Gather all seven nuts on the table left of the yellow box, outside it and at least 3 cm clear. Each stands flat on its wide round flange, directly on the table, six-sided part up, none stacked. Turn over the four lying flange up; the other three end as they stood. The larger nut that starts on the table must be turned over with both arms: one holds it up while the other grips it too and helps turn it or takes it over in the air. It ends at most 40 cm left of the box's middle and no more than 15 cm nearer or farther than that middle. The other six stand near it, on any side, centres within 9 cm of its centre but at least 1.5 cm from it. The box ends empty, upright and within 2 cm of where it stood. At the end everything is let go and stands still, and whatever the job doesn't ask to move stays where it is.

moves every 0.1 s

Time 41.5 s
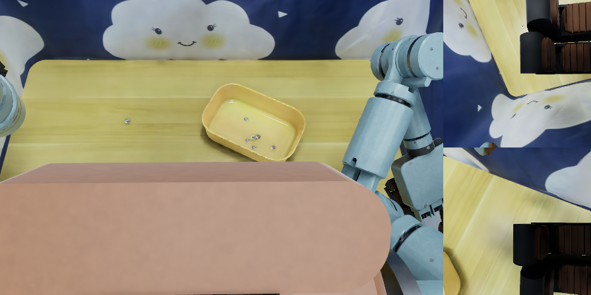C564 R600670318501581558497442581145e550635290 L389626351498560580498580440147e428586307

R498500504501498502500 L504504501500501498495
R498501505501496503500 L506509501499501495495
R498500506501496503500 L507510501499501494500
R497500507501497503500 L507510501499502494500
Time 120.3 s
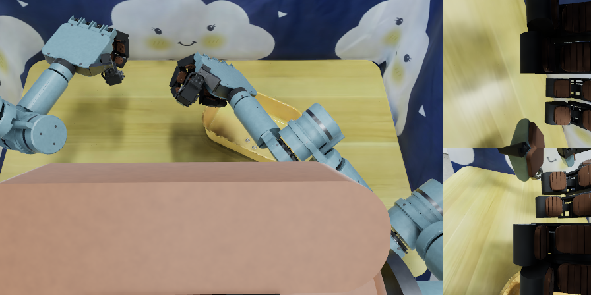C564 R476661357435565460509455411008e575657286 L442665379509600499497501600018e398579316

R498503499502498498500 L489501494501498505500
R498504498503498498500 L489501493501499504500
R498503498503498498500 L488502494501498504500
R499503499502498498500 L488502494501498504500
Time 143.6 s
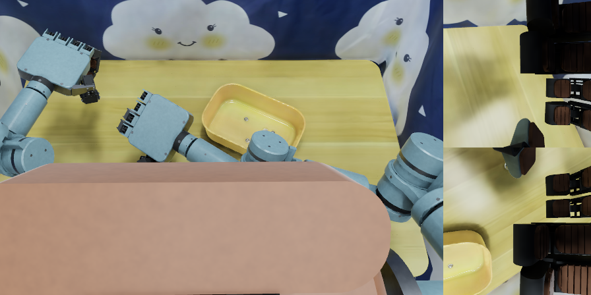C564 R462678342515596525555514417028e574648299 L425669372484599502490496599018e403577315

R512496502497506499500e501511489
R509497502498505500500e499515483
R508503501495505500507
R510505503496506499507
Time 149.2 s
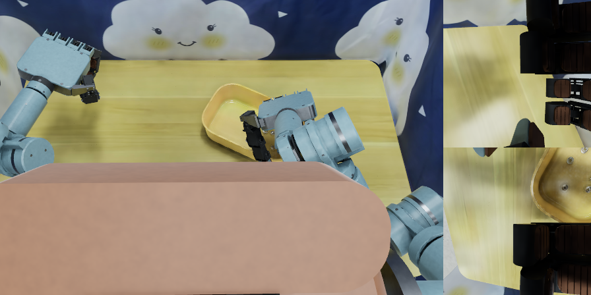C564 R532682341519580443451458424142e570657284 L425669372484599502490496599018e403577315

R504506496498503499500
R503508499
R502507499499501500500
R502507499
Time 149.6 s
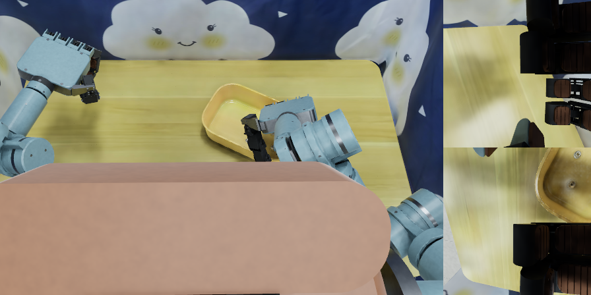C564 R533685339518578441448456427142e570658283 L425669372484599502490496599018e403577315

R502506499500502500500
R502505499
R502505499499501499500
R502505499
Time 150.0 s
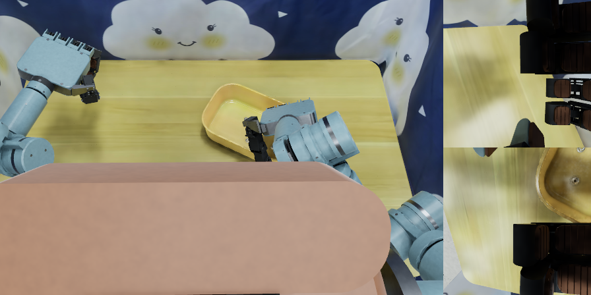C564 R534688339517578440446456428142e570658282 L425669372484599502490496599018e403577315

R501504499
R500503499
R501503500499501500500
R501503500
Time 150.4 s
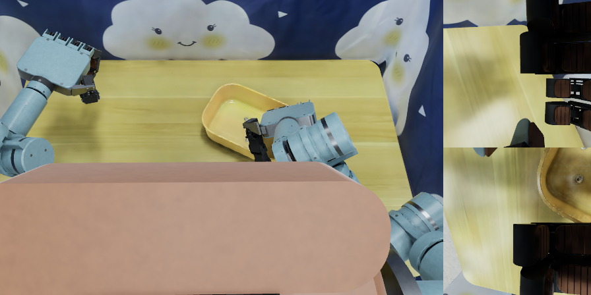C564 R534689338517577439446456429142e570659281 L425669372484599502490496599018e403577315

R501503499
R501502499
R501502500
R501502500
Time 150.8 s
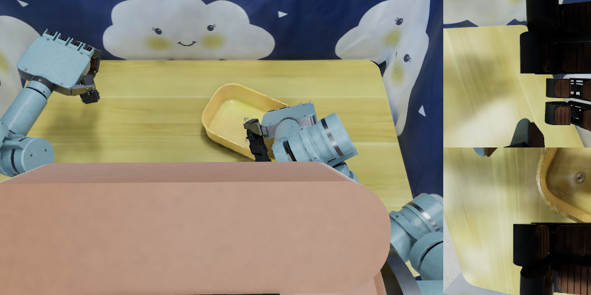C564 R534690338517577439445455429142e571659281 L425669372484599502490496599018e403577315

R501502500500501500500
R500502500
R500502499
R501502499
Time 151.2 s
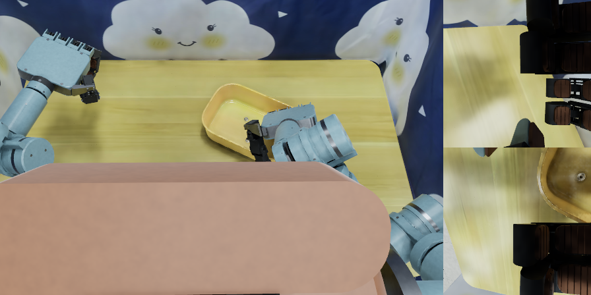C564 R535691338516577438445455430142e571659281 L425669372484599502490496599018e403577315

R501503500499501500500
R501503500
R501502500
hold
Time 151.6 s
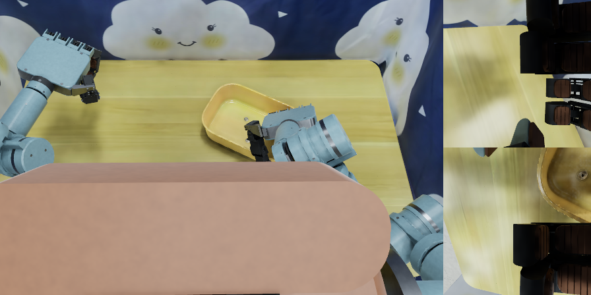C564 R535692338516577438444455430142e571659280 L425669372484599502490496599018e403577315

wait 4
R499501500
R498502499
R498501499
R498501500
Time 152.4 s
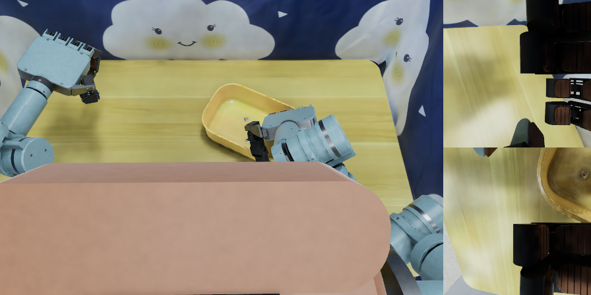C564 R535693338516577438444455431142e571660280 L425669372484599502490496599018e403577315

R499502500
R499502500
R498502500
R499502500
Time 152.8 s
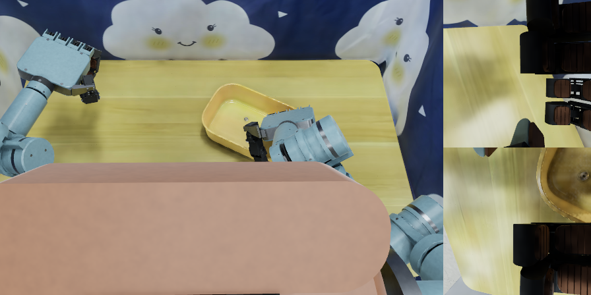C564 R534693338516577438444455431142e571660280 L425669372484599502490496599018e403577315

hold
R500501500
R499502500
hold
R500501500
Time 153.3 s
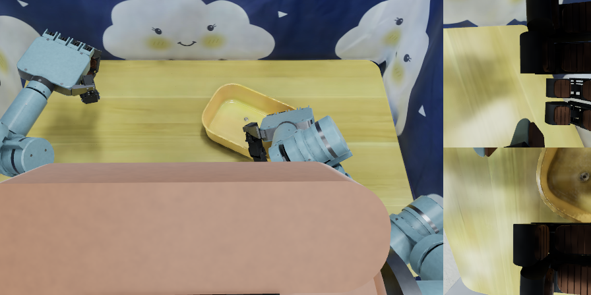C564 R534694338516577438444455431142e571660280 L425669372484599502490496599018e403577315

R500502500
hold
R500500500
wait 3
R501500500
R501501500
R501501500
R502501499
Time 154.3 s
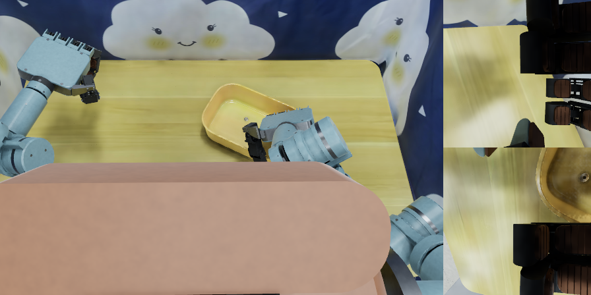C564 R534694338515577438444455430142e571660280 L425669372484599502490496599018e403577315

hold
hold
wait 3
R501500499
R502500499
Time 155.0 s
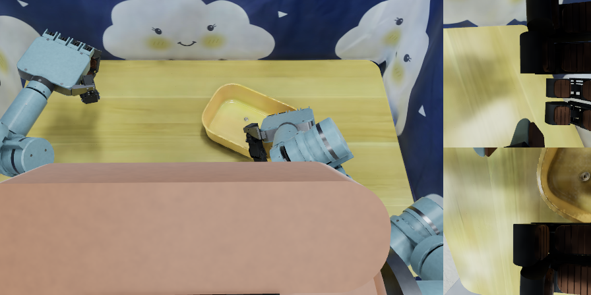C564 R534694338515577438444455430142e571660279 L425669372484599502490496599018e403577315

hold
hold
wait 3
R500495500
R500490500
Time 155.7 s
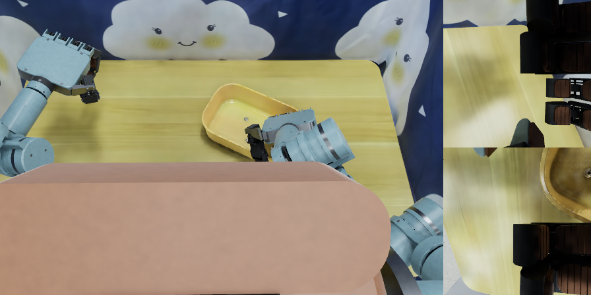C564 R535694337516576437444455431142e571660279 L425669372484599502490496599018e403577315

R496494503502505504500
R493500505503509507500
R496501503501506504500
R496501503501506504500
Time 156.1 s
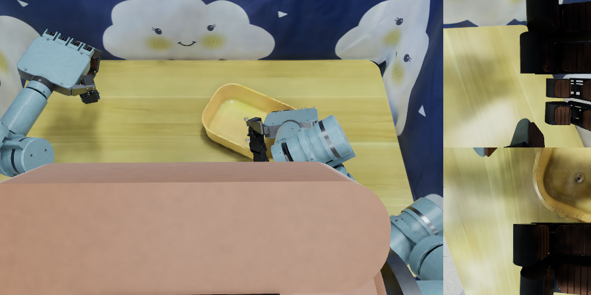C564 R534693339505579439441453434142e570660279 L425669372484599502490496599018e403577315

R494501504502508506500
R495501503502507505500
R498501501501504502500
R498501501500503502500
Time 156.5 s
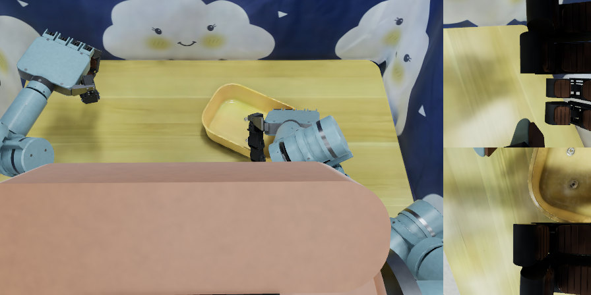C564 R532693340494580441438450439142e569660278 L425669372484599502490496599018e403577315

R496501503501505504500
R496501503502506504500
R496500502501505503500
R498500501500503502500
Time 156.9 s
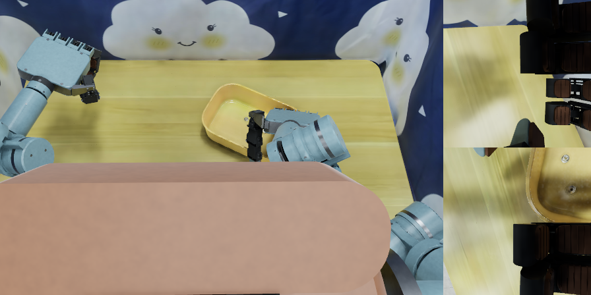C564 R530693342484580443436447444142e567659278 L425669372484599502490496599018e403577315

R498500501501503503500
R497501502501503503500
R498501501501503502500
R498500501501503502500
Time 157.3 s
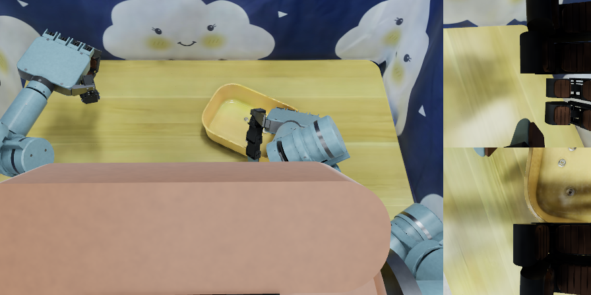C564 R529694342478581445436446446142e567660277 L425669372484599502490496599018e403577315

R498501501500503502500
R498500501500503502500
R498500501501502502500
R498501502501502502500
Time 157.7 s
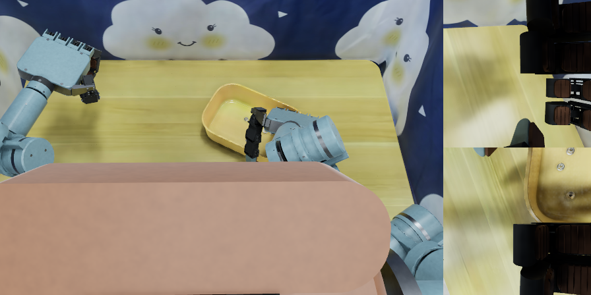C564 R528694343473580447435444449142e566659277 L425669372484599502490496599018e403577315

R499502501
hold
R500502500
R500503500
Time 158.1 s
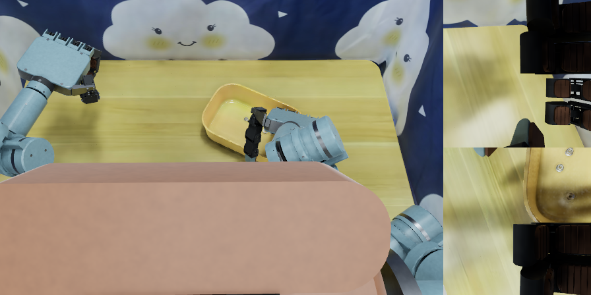C564 R528694343472580447435443449142e566660276 L425669372484599502490496599018e403577315

R500502500
R500502500
hold
hold
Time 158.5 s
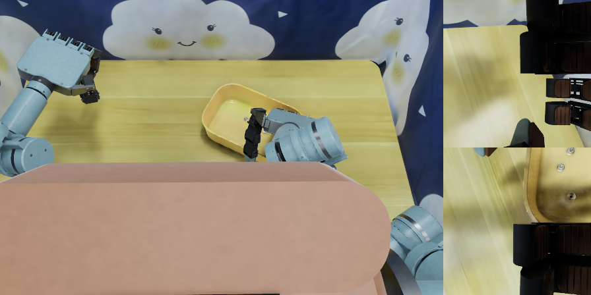C564 R527695343472580447435443449142e566660276 L425669372484599502490496599018e403577315

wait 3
R499501500
hold
R499501500
R498502501
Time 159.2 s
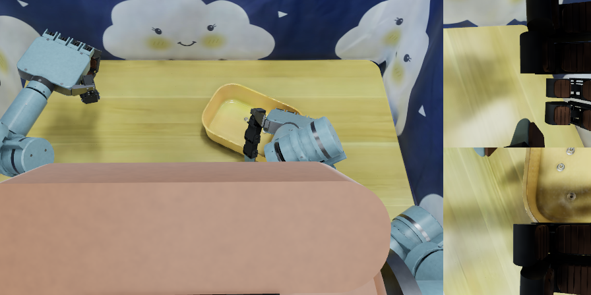C564 R527695343472580447435443449142e566660276 L425669372484599502490496599018e403577315

R499502500
R500501500
R500501501
R500502500
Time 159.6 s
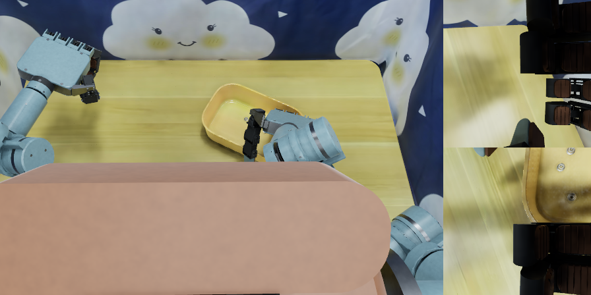C564 R527696343472580447435443449142e566660276 L425669372484599502490496599018e403577315

hold
R499501500
R499502500
R500500500
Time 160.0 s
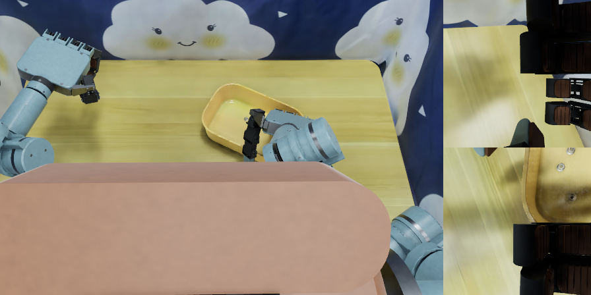C564 R527696343472580447435443449142e566660276 L425669372484599502490496599018e403577315

R500500500
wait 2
R499499500
R499498500
R500499499
R499500498
R499500498
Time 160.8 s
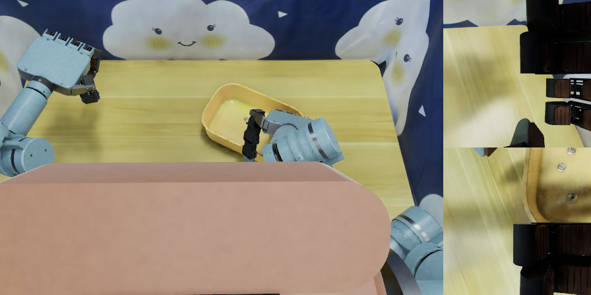C564 R527696343471580447435443449143e566660276 L425669372484599502490496599018e403577315

R499500498
hold
R499499498
R498499498
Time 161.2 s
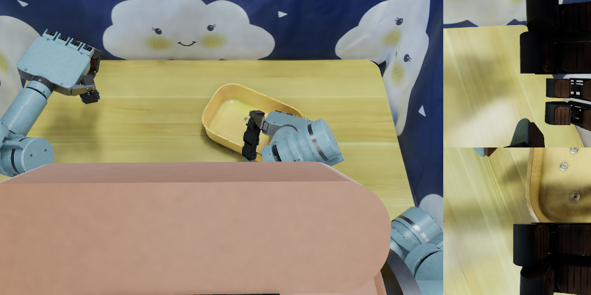C564 R527696342472580447435443449143e566660275 L425669372484599502490496599018e403577315

R498500498
R499500498
hold
hold
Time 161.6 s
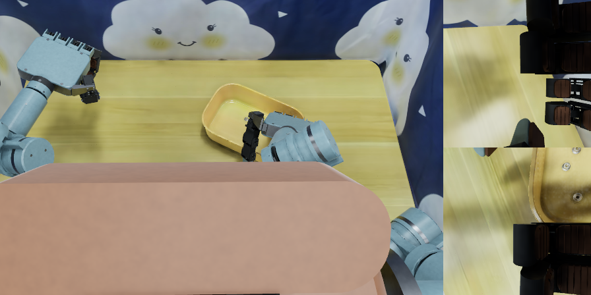C564 R526696342472580447435443449144e566660275 L425669372484599502490496599018e403577315

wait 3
R499500499
R499500498
R499500497
R499499497
R498499497
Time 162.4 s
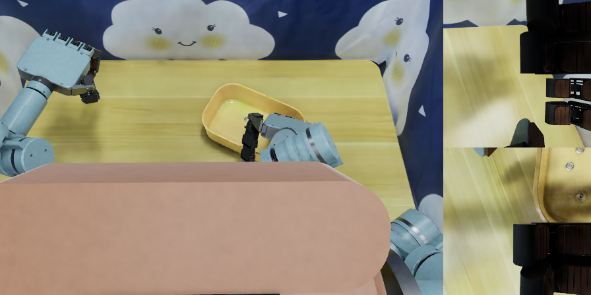C564 R526696340472580447435443449144e566660274 L425669372484599502490496599018e403577315

R498499497
R498499497
R499499497
hold
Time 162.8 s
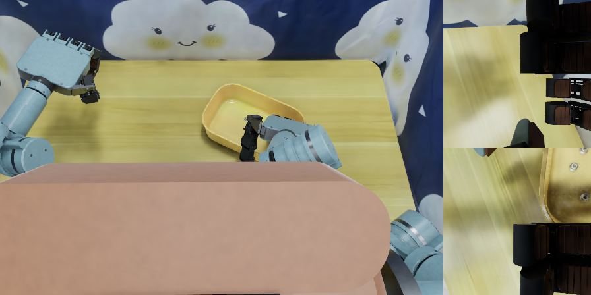C564 R525696339472580447435443449144e565660274 L425669372484599502490496599018e403577315

R499499499
R499499498
R499499498
R499499498
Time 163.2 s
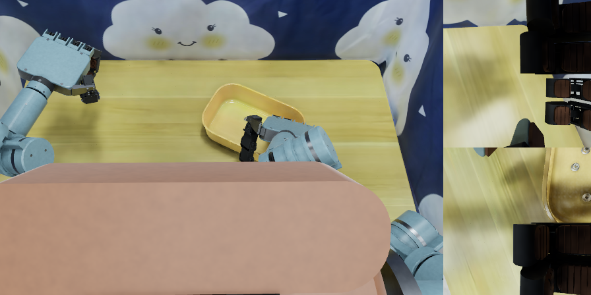C564 R525695338472580447435443449144e565660273 L425669372484599502490496599018e403577315

R499499498
R499499498
R499499498
R499500498
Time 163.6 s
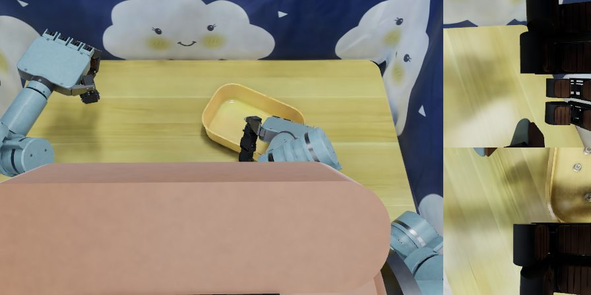C564 R525695338472580447435443449144e565660273 L425669372484599502490496599018e403577315

R499500498
R499499498
R498499498
R498499498
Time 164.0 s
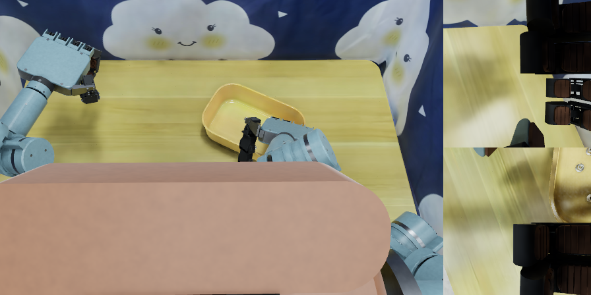C564 R524695337472580447435443449144e564660273 L425669372484599502490496599018e403577315

hold
hold
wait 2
R500498500
R500495500
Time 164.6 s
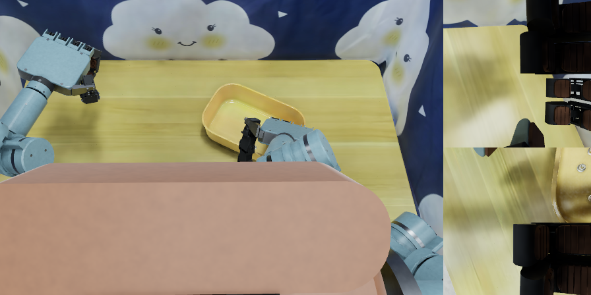C564 R524694336472580447435443449144e564660274 L425669372484599502490496599018e403577315

R501490506494503503500
R502487512487506506500
R502486516486507507500
R502486517486508508500
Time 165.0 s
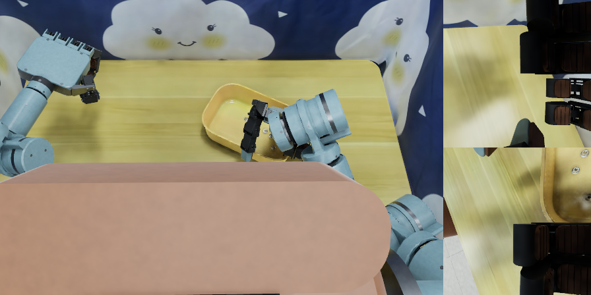C564 R525690341460566436437430467143e561653283 L425669372484599502490496599018e403577315

R503486518486507507500
R504487518486507507500
R502493510493504504500
R501500503
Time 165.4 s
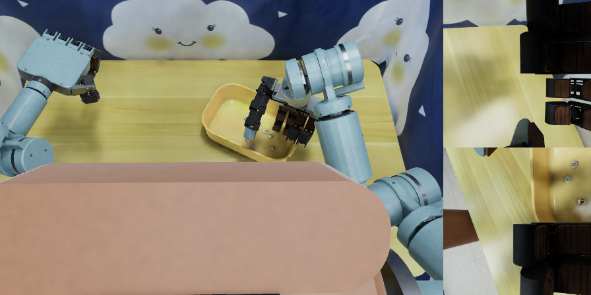C564 R526685347451553431441422482143e560644293 L425669372484599502490496599018e403577315

R500503500
R500502500
R500502500
hold
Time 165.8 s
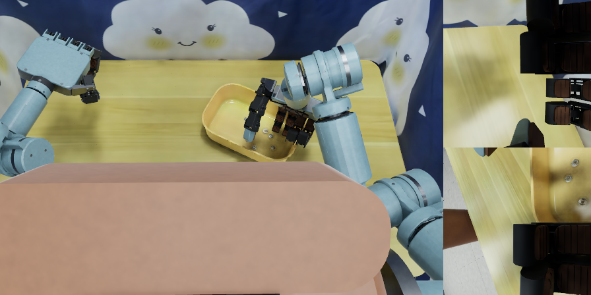C564 R526686347451553430441422482143e560645292 L425669372484599502490496599018e403577315

hold
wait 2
R500500501
R500501502
hold
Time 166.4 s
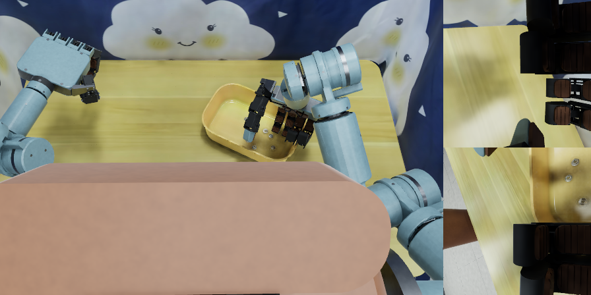C564 R526687347452553430441422482143e560645292 L425669372484599502490496599018e403577315

R500501500
hold
R500501500
R500502500
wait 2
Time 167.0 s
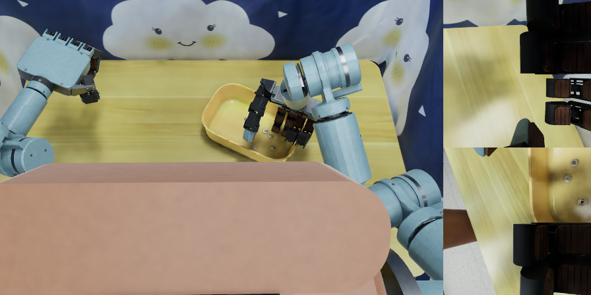C564 R526687347451553430441422482143e560645292 L425669372484599502490496599018e403577315

R500501500
R500502500
hold
R500501500
R500501500
R500502500
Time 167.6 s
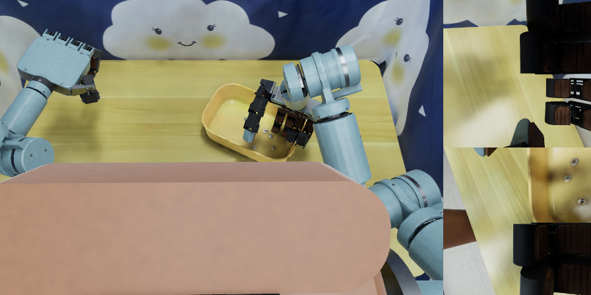C564 R526687347451553430441422482143e560645292 L425669372484599502490496599018e403577315

hold
R500501500
R500501500
R501501500
hold
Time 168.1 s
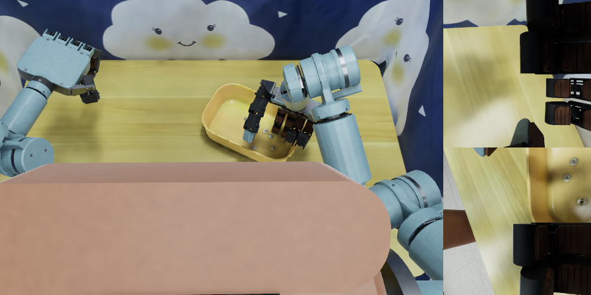C564 R526688347451553431441422482143e560645292 L425669372484599502490496599018e403577315

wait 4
R500498500
R499497501
R498498499
R497499496
R498500497
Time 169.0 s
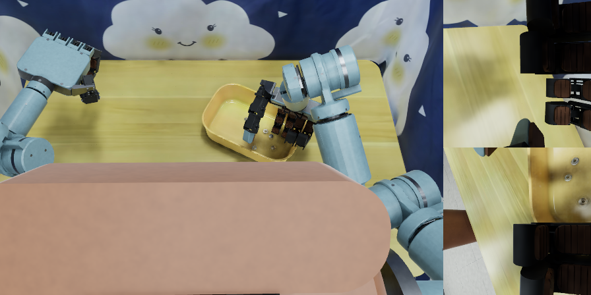C564 R526688346451553430440422483143e560645292 L425669372484599502490496599018e403577315

R498500498
R498500497
R499500498
R499499498
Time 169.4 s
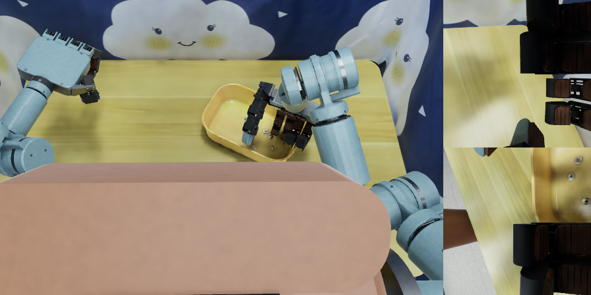C564 R525688345451553430440422482143e560646291 L425669372484599502490496599018e403577315

R498499497
R498499498
R498499498
R498499498
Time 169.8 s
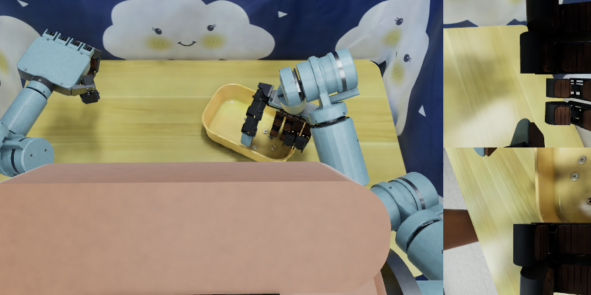C564 R524687344451553430440422482143e559646291 L425669372484599502490496599018e403577315

R499499498
R499499498
hold
R499499499
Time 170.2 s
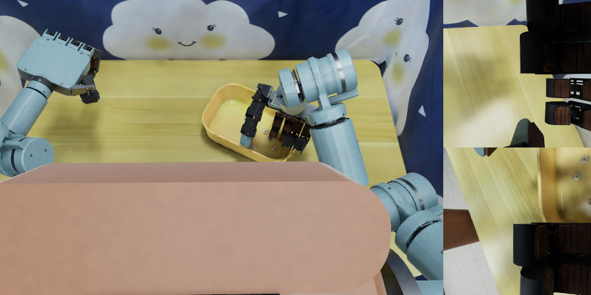C564 R524687344451553430440422482143e559646290 L425669372484599502490496599018e403577315

R498499498
R498499498
R499499498
R499499498
